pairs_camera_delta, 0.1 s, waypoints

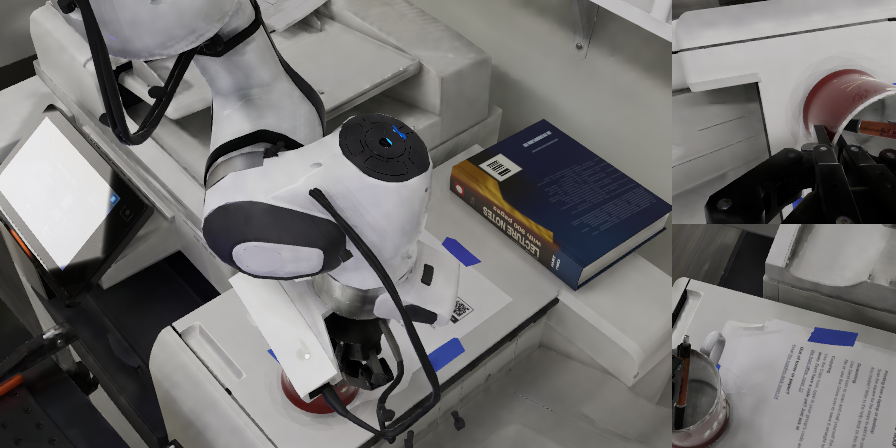R 6 156 893, -9 63 77, -51 -70 51, 6. Camera 832, 0 -70 -71

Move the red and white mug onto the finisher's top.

position x=+0 y=+12 z=+8 rotation rx=-0.1 ry=+1.0 rz=-0.9 grip=-6
